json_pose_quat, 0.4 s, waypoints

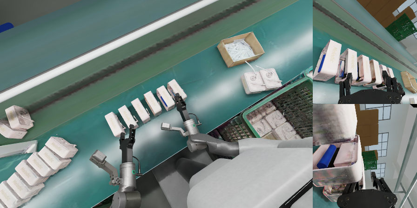R 390 -104 99, 98 -20 -1, -1 -8 100, 29. L 346 194 185, 86 -37 -34, -1 -69 72, 72. Camera 218 123 815, 26 -15 -95, -51 -86 0
{"right": {"position": [0.390, -0.104, 0.099], "rotation": [0.527, 0.566, 0.429, 0.467], "gripper": 0.029}, "left": {"position": [0.346, 0.194, 0.185], "rotation": [0.341, 0.797, 0.194, 0.460], "gripper": 0.072}}

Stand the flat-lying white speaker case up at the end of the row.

{"right": {"position": [0.386, -0.101, 0.150], "rotation": [0.458, 0.573, 0.423, 0.532], "gripper": 0.070}}
